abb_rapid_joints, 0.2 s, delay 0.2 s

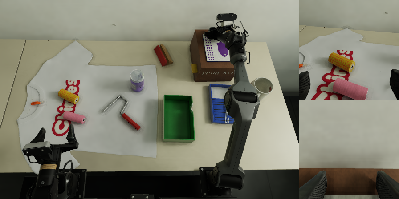R joints -8 140 -134 12 32 -15, 676 -367 151, 80 0 -59, 1 -100 0, 62. L joints 5 -2 -1 1 20 -4, 178 316 178, 97 9 -24, 11 -99 6, 100. Camera 2 -1 874, 39 -3 -92, -2 -100 3
T_ROB_R: MoveAbsJ [-7.8,139.9,-133.9,11.9,31.9,-14.6], vmax, fine, tool0;
T_ROB_R: g_MoveTo 62.4;
T_ROB_L: MoveAbsJ [5.1,-1.7,-0.5,0.5,19.7,-4.1], vmax, fine, tool0;
T_ROB_L: g_MoveTo 99.8;

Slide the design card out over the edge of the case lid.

T_ROB_R: MoveAbsJ [-7.8,141.2,-133.0,12.9,30.4,-15.4], vmax, fine, tool0;
T_ROB_R: g_MoveTo 62.1;
